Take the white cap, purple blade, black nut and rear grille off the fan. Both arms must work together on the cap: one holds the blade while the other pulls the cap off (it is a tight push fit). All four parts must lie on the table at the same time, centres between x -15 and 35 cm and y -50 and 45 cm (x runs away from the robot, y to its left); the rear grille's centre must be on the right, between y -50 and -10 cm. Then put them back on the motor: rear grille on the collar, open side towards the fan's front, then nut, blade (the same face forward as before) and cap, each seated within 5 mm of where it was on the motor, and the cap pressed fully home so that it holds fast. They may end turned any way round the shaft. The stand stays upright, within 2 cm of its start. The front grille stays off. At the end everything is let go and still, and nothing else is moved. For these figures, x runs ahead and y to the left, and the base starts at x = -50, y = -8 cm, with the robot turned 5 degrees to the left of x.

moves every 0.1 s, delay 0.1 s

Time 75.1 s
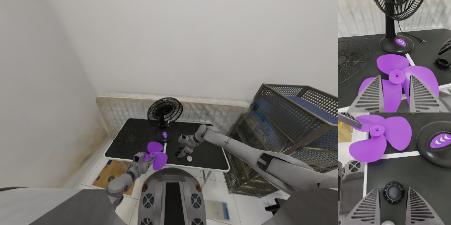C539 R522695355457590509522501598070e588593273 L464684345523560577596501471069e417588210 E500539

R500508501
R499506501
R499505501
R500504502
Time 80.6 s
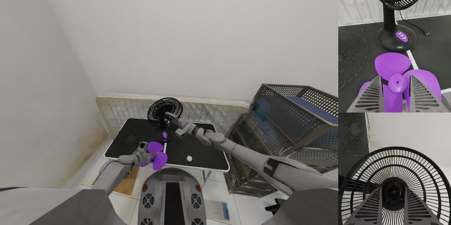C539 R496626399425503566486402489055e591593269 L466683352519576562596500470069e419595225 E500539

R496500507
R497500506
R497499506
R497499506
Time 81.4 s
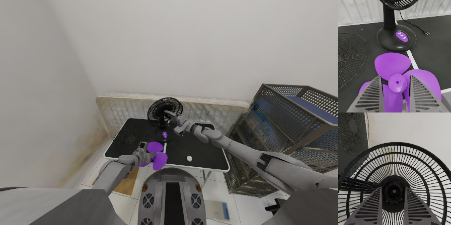C539 R494626404425503566486402489055e587593274 L466683352519576562596500470069e419595225 E500539

R499499502
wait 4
R499499500
hold
R499499500
R498498501
R498498503
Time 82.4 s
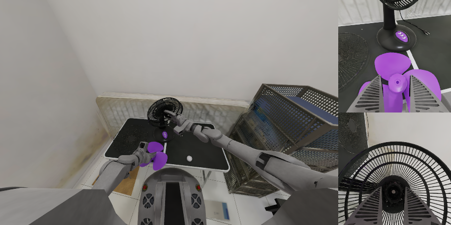C539 R494626404425503566486402489055e587593274 L466683352519576562596500470069e419595225 E500539

R497498505
R498500505
R498501504
R499500504
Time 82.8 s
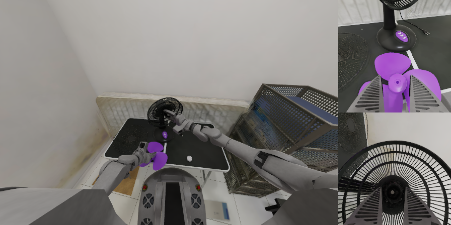C539 R493625406424503565486402489055e586593276 L466683352519576562596500470069e419595225 E500539

R498500505
R498500504
R499500503
hold
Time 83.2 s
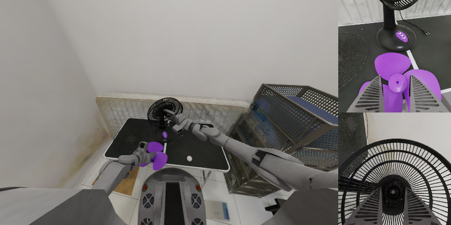C539 R492626407425503566486402489055e585592277 L466683352519576562596500470069e419595225 E500539

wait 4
R499500501
R499500502
R498500504
R498500505
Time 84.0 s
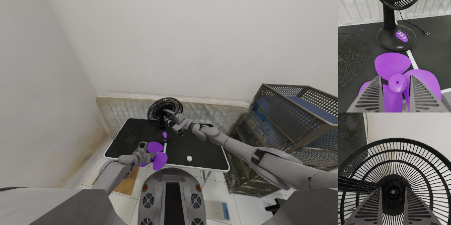C539 R492626408425503566486402489055e584592278 L466683352519576562596500470069e419595225 E500539

R498499505
R498499503
R498500503
R499500504
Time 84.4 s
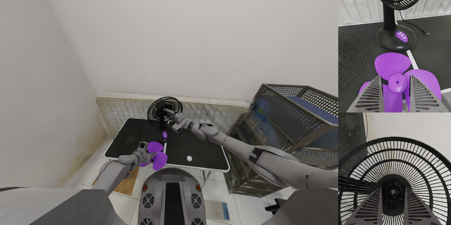C539 R491626409425503566486402489055e583592279 L466683352519576562596500470069e419595225 E500539

R499500503
R499500502
R499500502501500500526
R500500501501500500526
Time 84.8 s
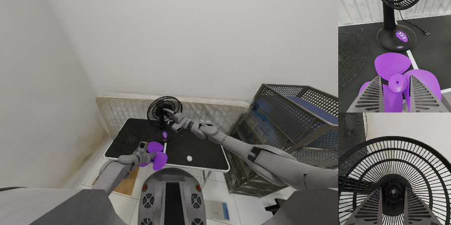C539 R491626410424503565486402488059e582592280 L466683352519576562596500470069e419595225 E500539

R500500501500500500516
hold
hold
hold
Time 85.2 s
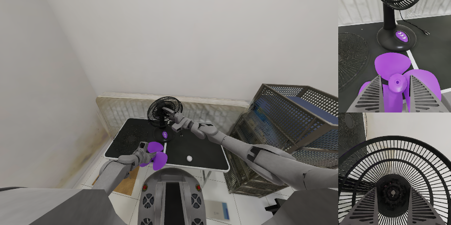C539 R491626410424503565486402488079e582592280 L466683352519576562596500470069e419595225 E500539

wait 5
R503500496 L501503500499499500500
R505500491 L502506500
R510502480 L503512499499497500500
R514503477 L502516500499497501500
R512504481 L502511501
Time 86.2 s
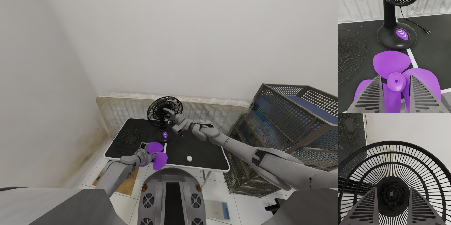C539 R492625405424502565486402488079e585592276 L467687352518577562596500473069e421596226 E500539

R511503485 L499508502501498500500
R511502486 L499508502
R510503487 L500509500
R509502490 L499507500
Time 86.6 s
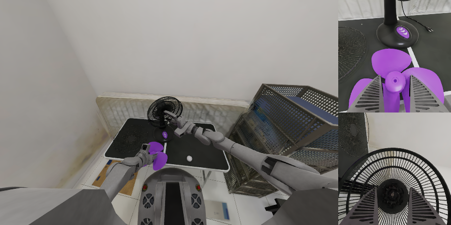C539 R495626398424503565486402488079e590593270 L468690352517577562597500475069e423597226 E500539

R507501493 L499505501
R506500495 L499504501500499501500
R506500496 L499504501
R506500496 L499504501
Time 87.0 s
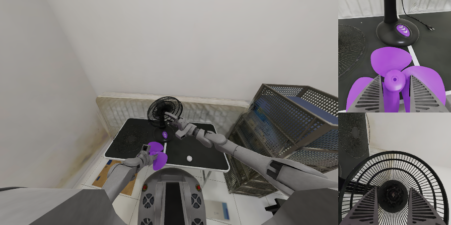C539 R496627395424503565486402488079e593593267 L468692352516577562597500475069e424597227 E500539

R506500496 L498504501
R506500497 L498502502
R505500497 L499502501
R504499499 L499502501501500500494
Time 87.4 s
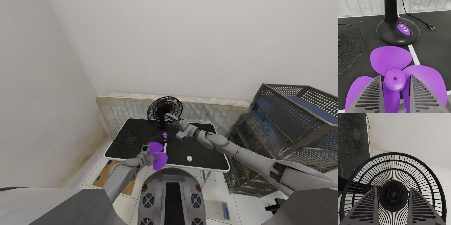C539 R497627393424503565486402488079e594593265 L468693352515577562597500476069e424597227 E500539

R504499500 L499501501500500500494
R504499502 L498501500500500500488
R503499502 L499501500500500500488
R503498502 L499501500500500500488
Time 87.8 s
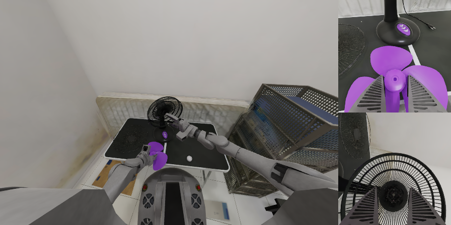C539 R497627392424503565486402488079e595593265 L468693352516577562597500476056e424597227 E500539

R503498502 L499501500500500500488
R502499501 L499501500500500500494
L499501500500500500494
L499501500500500500494
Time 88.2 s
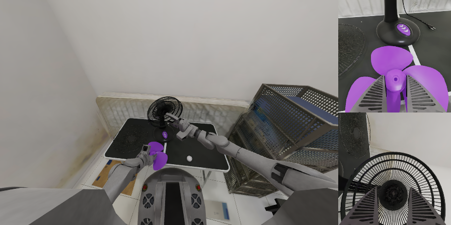C539 R498627393424503565486402488079e595593265 L468693352516577562597500476052e424597227 E500539

L499501499500500500504
hold
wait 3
R503502496498500500500 L500496499
R505503493496500500500 L500492500
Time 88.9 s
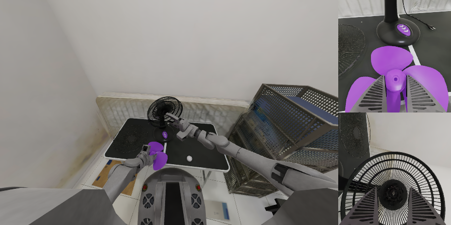C539 R498626393424503565486402488079e595593264 L468693352516577562597500476052e424597227 E500539

R509509485491499500500 L503484501501502501500
R512513478487498501500 L505477502503503502500
R516517472484498500500 L509473502505506504500
R519520470482498500500 L513472501507509506500
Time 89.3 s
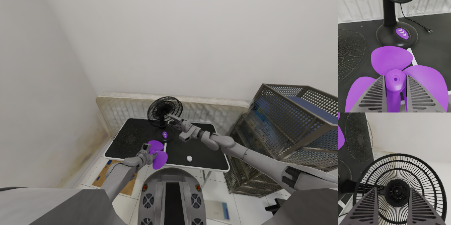C539 R503629388424511564488401502079e601591261 L469687352516575564596503473052e423596226 E500539

R512514479488499500500 L508482501505506505500
R512516480487499499500 L511482503507507506500
R515519477483500500500 L516477505510511508500
R518522475481500499494 L520473505512513509500
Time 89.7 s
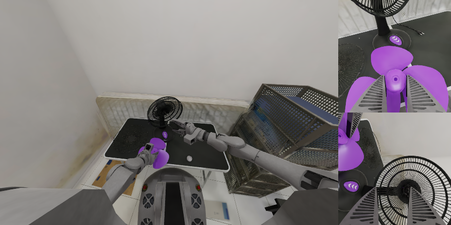C539 R509635380424523560488403523079e608587256 L473680352517572568592514463052e419595225 E500539

R517524475480501499494 L518473505513513510500
R517523478480502499488 L518473505513513511500
R517525479481502499488 L518474506513512511500
R518526483481503498488 L518474507513512511500
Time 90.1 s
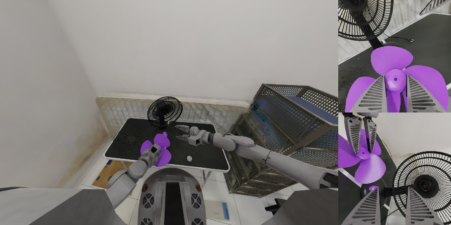C539 R516644371425540553489414549065e614583253 L480672353520563576580534451052e413592226 E500539

R517526485481504498495 L518472509513511512500
R516525486482505498500 L517472510513511512500
R516526487482505497500 L516473511513510512500
R516527488481506497500 L515473512514510512500
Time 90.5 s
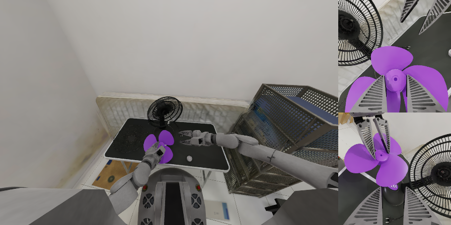C539 R522655364429555545491430571056e616581253 L487663355522553582564556447052e410590231 E500539

R516525490482507497500 L516473512514509512500
R515525491483507496500 L515474513513508513500
R514525492483507496500 L513476514513508513500
R513525492483508496500 L511476517513507514500
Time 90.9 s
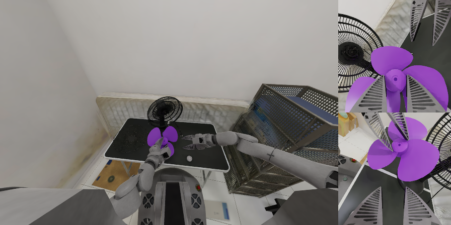C539 R529666359436569535496452588056e615581254 L494654358525542587545575451052e409591237 E500539

R513527491483508496500 L511476517513507514500
R513528490483509496500 L510475519513506514500
R513527491483510495500 L509476519514505514500
R514527489484510494500 L509476521514505514500
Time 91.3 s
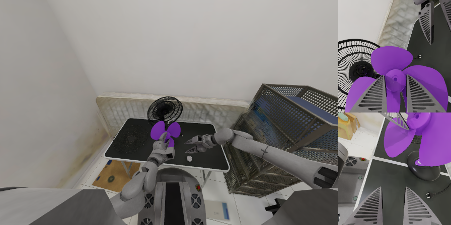C539 R536677355445580524505474597056e612583257 L499645363526531591524590463052e410591245 E500539

R513527490484510494500 L509476522513505515500
R512524490486509495500 L508475525513504515500
R509520493488508495500 L507474526514503514500
R506514494492505497500 L506475528513502513500
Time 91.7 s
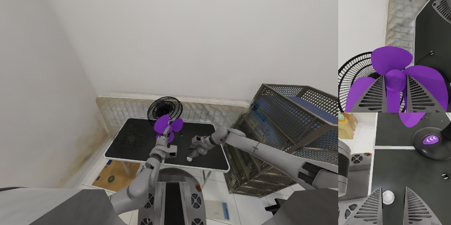C539 R542687350454588513517494598056e608586262 L503637371528519594502598480052e412592253 E500539

R503508498496503498500 L505478526511502512500
R501504498 L502483520508501508500
R499502498 L500488517506500505500
R499501499 L499491516504500504500
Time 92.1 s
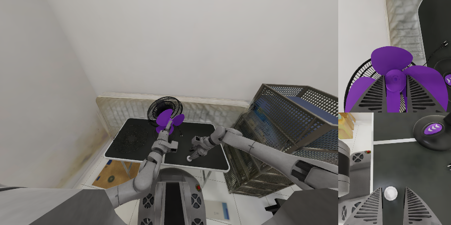C539 R544690349457590510522499598056e606587264 L504631379528511595487599493052e415592260 E500539

R499501499 L499491515503500503500
R499501499 L500491512503501503500
L502494508502501502500
L502496506
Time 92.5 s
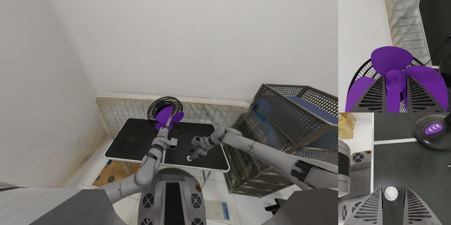C539 R543690349457590510522499598056e606587264 L503628384528508596483598497052e415591264 E500539

L501497506
L501497506
L500497506
L500498506501500500500
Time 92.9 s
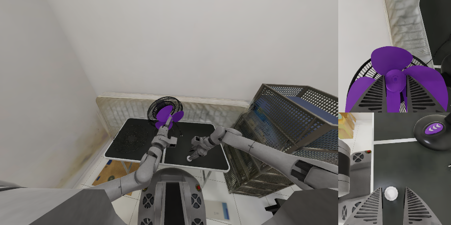C539 R543690349457590510522499598056e606587264 L503627386528508596482598497052e415591265 E500539

L500498505
L501497503
L501497503
L502498502
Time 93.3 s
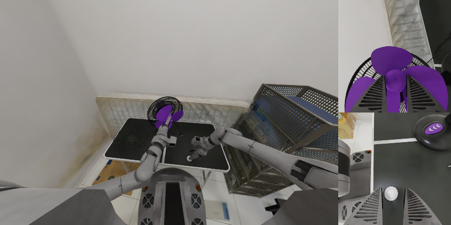C539 R543690349457590510521499598056e606587264 L502628387527508596481598498052e415591265 E500539

L502497502
L502497501
L502497501
L502497501
L503497501
L502497500
L501498500
hold
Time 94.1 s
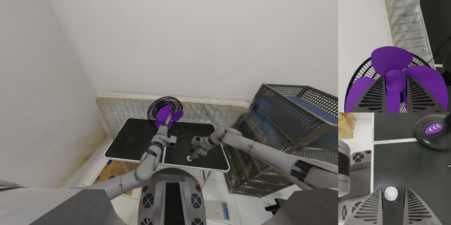C539 R543690349457590510521499598056e606587264 L502627388528507596481598498052e415591266 E500539

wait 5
L499500500
hold
L498500500
L498500501
L498500501
hold
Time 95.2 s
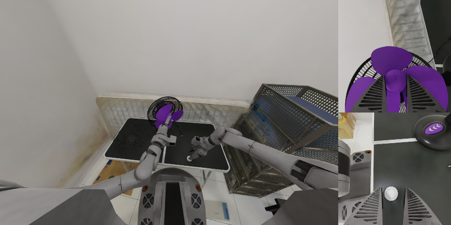C539 R543690349457590510521499598056e606587264 L502627388528507596482598498052e415590266 E500539

L499500501
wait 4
L498500501
L498499502
L498499502
L499499502
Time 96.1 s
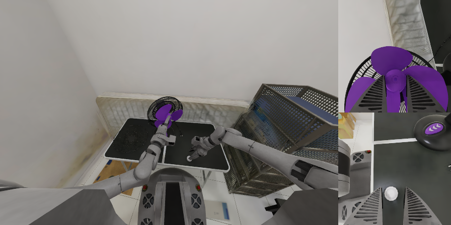C539 R543690349457590510521499598056e606587264 L501627389528507596482598498052e414590266 E500539

L498499501
L497499501
L498499501
L500500502
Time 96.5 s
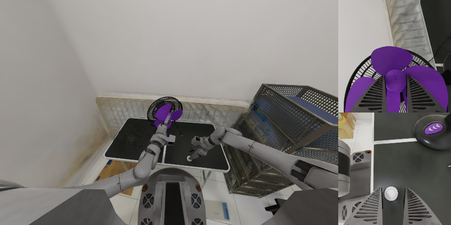C539 R543690349457590510521499598056e606587264 L501627389528507596482598498052e414590266 E500539

L501500502
L502500502
L500500502
L499500501
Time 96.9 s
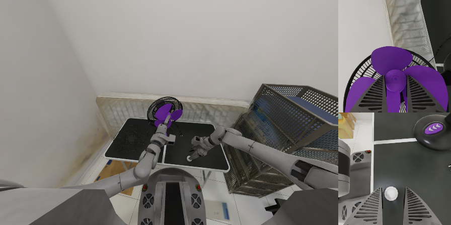C539 R543690349457590510521499598056e606587264 L501627389528507596482598498052e414590266 E500539

L498501500
L497501500
L499501501
L501501501
L501501501
